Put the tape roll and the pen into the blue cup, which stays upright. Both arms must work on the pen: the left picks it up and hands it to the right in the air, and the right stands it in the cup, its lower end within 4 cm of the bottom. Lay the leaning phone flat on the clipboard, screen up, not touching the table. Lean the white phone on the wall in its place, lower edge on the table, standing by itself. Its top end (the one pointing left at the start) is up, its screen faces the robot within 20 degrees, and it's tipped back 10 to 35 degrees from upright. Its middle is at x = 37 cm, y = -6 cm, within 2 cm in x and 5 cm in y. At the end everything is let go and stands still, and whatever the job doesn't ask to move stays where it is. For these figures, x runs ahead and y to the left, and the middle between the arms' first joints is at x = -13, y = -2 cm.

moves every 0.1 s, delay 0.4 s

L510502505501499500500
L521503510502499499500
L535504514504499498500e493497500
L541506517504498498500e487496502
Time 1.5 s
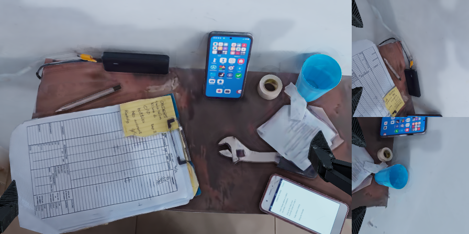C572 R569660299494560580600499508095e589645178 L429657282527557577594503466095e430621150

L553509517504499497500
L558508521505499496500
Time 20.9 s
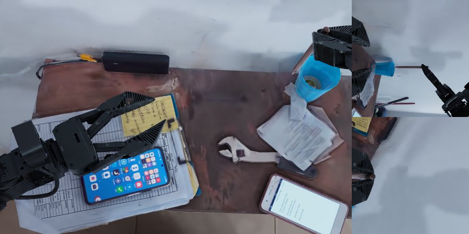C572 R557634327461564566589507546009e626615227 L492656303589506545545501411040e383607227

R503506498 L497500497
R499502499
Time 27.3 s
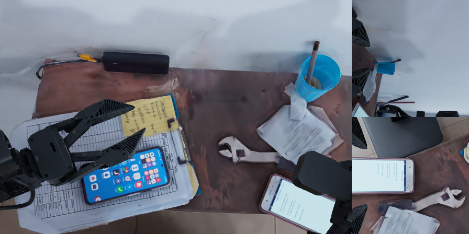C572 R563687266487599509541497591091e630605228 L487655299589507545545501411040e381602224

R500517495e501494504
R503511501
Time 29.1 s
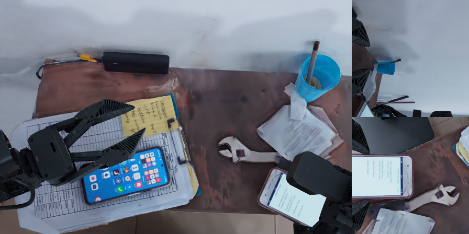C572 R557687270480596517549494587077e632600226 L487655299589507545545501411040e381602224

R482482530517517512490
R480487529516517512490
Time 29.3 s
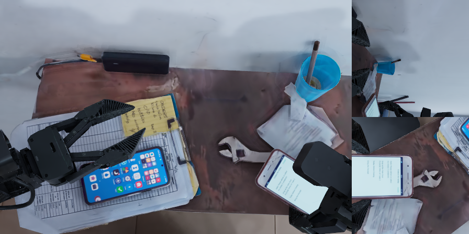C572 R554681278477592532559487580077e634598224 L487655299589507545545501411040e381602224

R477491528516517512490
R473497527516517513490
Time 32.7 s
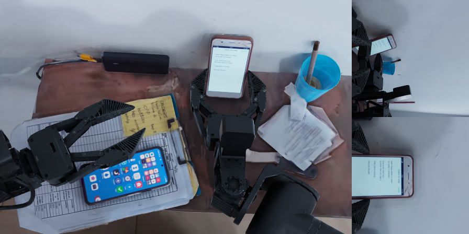C572 R524678334503517598600501496077e591646222 L487655299589507545545501411040e381602224

R499507496
R500500500500500500490
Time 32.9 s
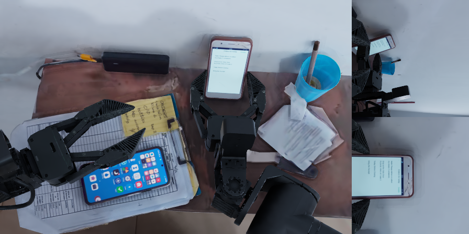C572 R525679334503518598600501496077e591646222 L487655299589507545545501411040e381602224

hold
hold
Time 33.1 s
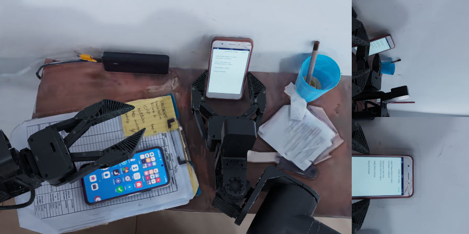C572 R525679334503517598600501496077e591646222 L487655299589507545545501411040e381602224

hold
R500501499500500500519
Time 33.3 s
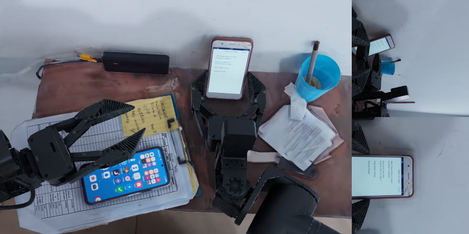C572 R525679334503517599600501496077e591646222 L487655299589507545545501411040e381602224

R500501499500500500519
R500501499500500500517
R500502499499500500509
R500502499
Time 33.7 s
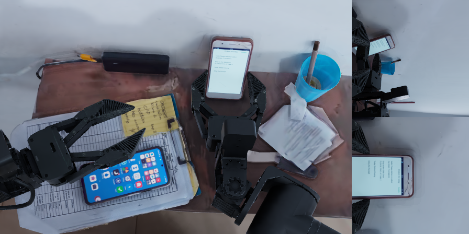C572 R525679334504517599600501496078e591646222 L487655299589507545545501411040e381602224

hold
hold
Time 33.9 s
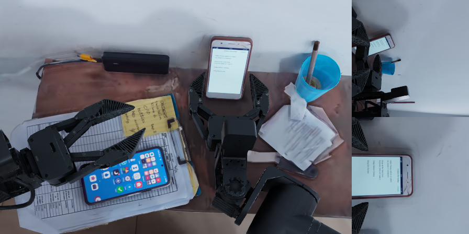C572 R525679335503516599600501496093e591646222 L487655299589507545545501411040e381602224

hold
R500499493
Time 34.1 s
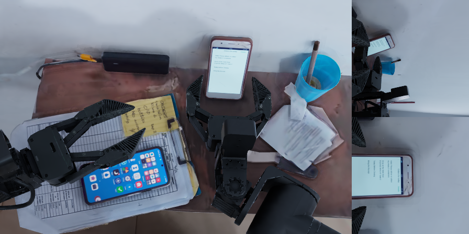C572 R525679334503517599600501496095e591646222 L487655299589507545545501411040e381602224

R500498486
R500494476
R500491469
R500487465
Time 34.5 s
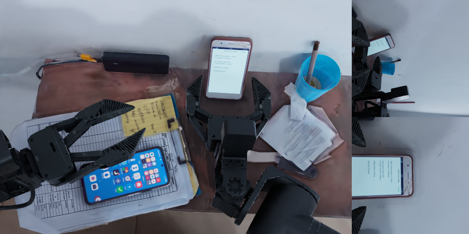C572 R525679334504517598600501496095e591646221 L487655299589507545545501411040e381602224

R501484464
R501485470
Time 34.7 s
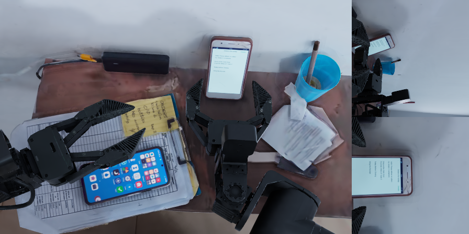C572 R525678331504517599600501496095e592646220 L487655299589507545545501411040e381602224

R501488476e509498484
R501494486e504500488
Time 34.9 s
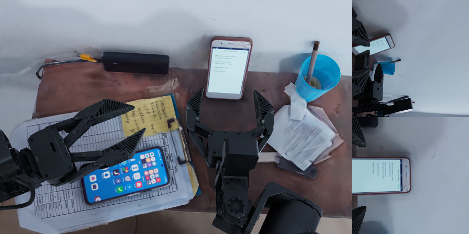C572 R525675325504517599600501496095e595645217 L487655299589507545545501411040e381602224

R502500494
hold
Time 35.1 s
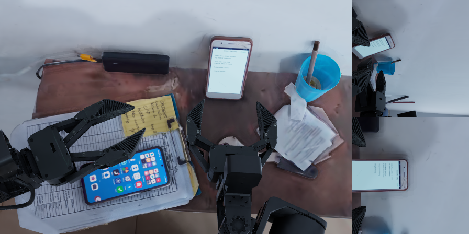C572 R525671318504517598600501496095e598644214 L487655299589507545545501411040e381602224

hold
hold
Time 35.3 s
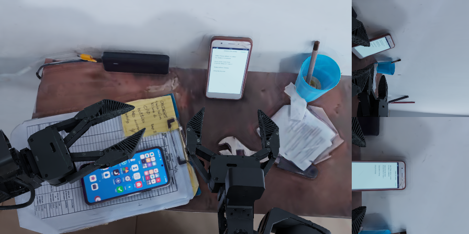C572 R525669314503517599600501497095e599644212 L487655299589507545545501411040e381602224

hold
hold
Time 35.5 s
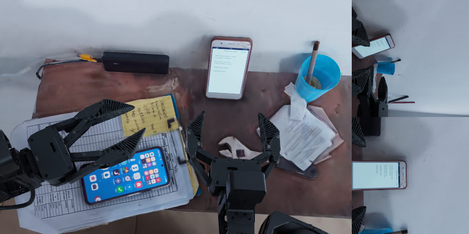C572 R525669313503517598600501496095e600644211 L487655299589507545545501411040e381602224

hold
hold
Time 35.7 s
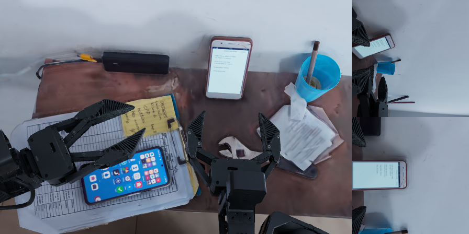C572 R525669313503517598600501496095e600644211 L487655299589507545545501411040e381602224

hold
hold
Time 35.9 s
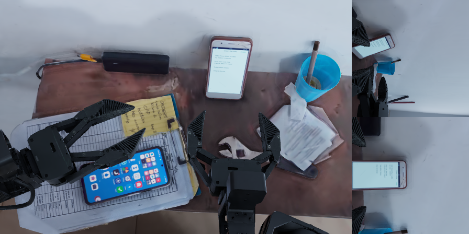C572 R525669313503517598600501496095e600644211 L487655299589507545545501411040e381602224

hold
hold
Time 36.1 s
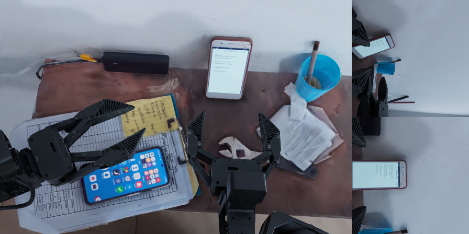C572 R525669313503517598600501496095e600644211 L487655299589507545545501411040e381602224

hold
hold
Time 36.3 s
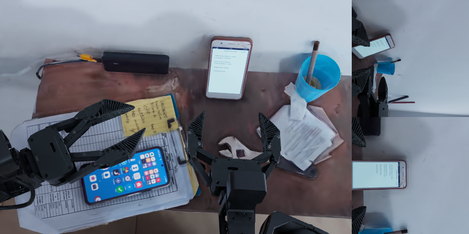C572 R525669313503517598600501496095e600644211 L487655299589507545545501411040e381602224

hold
hold
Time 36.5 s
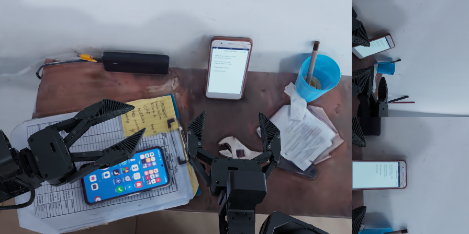C572 R525669313503517598600501496095e600644211 L487655299589507545545501411040e381602224

done
